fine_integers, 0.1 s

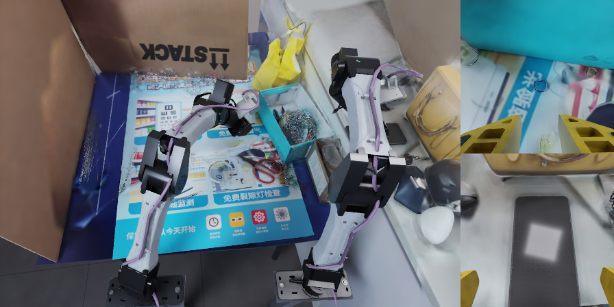R 364 -404 266, 2 -73 -69, -100 -5 2, 94. L 516 -78 78, 31 -62 -72, -89 -46 1, 28. Camera -114 12 837, 56 -3 -83, -4 -100 1
36383,-40418,26594,17926,-16875,7534,9391,51592,-7804,7815,22139,-13467,8920,2764

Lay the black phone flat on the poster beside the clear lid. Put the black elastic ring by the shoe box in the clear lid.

36383,-40418,26594,17926,-16875,7534,9439,51493,-8858,6972,22240,-13862,8291,2786
